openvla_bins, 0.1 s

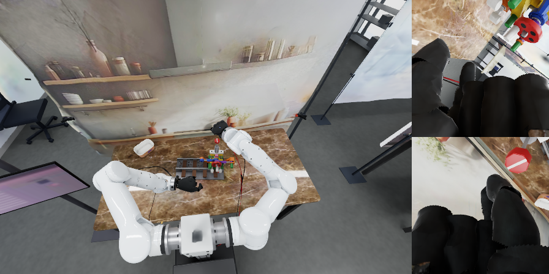R 74 -12 996, -28 48 83, 22 88 -43, 0, tips 23 -139 197, 22 -143 178, -24 -127 100, -12 -128 91, 9 -120 81. L -55 306 1082, 50 31 81, 86 -30 -42, 28, tips -25 125 203, -14 155 194, -28 125 101, -16 123 93, 2 118 87. Camera 1262, -2 -62 -79

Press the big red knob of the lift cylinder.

128 128 128 128 128 128 0 128 128 128 128 128 128 128 128 128 128 128 128 128 128 128 133 126 134 140 125 125 0 137 137 124 132 118 122 128 128 128 128 128 128 128 128 128
